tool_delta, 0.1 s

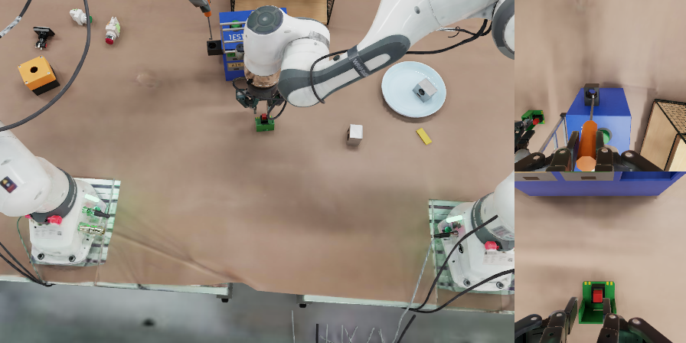R 13 991 533, 1 100 0, 100 -1 8, 29. L -126 798 719, 22 97 -7, -9 9 99, 18. Camera 1061, 0 94 34, 100 0 0

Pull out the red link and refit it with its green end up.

R499500500500500500501 L498499498501499499482
